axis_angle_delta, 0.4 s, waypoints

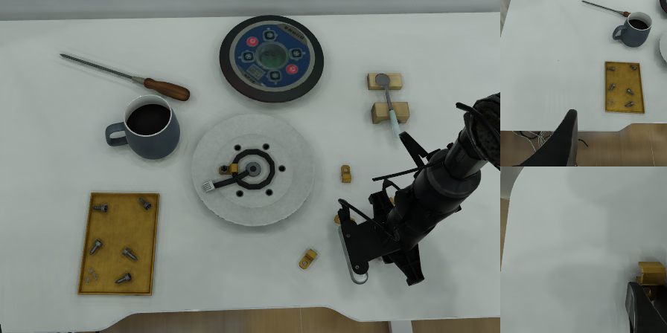R 228 -207 12, -2 1 -100, 96 28 -1, 15. L 82 306 354, 75 -2 -66, -1 -100 2, 100. Camera 8 34 863, 41 -4 -91, -5 -100 2

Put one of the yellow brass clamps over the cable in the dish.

right position: 2.0 1.9 5.5; rotation: -0.02 -0.07 -1.00 1.1; gripper: 0.0
